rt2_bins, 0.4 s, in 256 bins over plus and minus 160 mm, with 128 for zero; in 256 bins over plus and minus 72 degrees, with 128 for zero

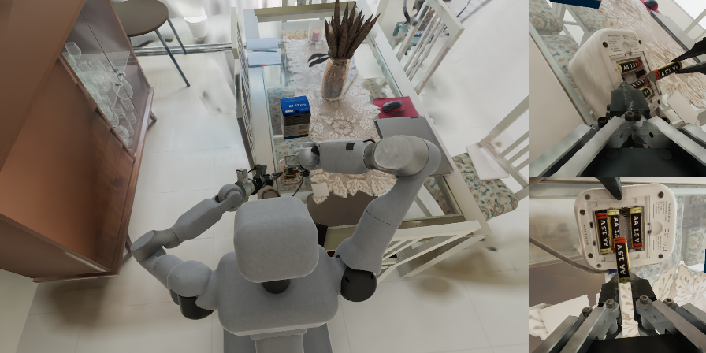R 519 -177 85, 39 -1 -92, 92 3 39, 14. L 531 -91 58, 54 -76 -38, -59 -65 47, 0. Camera -155 23 1143, 53 -3 -85, -9 -100 -3

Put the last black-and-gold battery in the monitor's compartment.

0 130 136 126 129 131 125 234 128 128 128 128 128 128 255
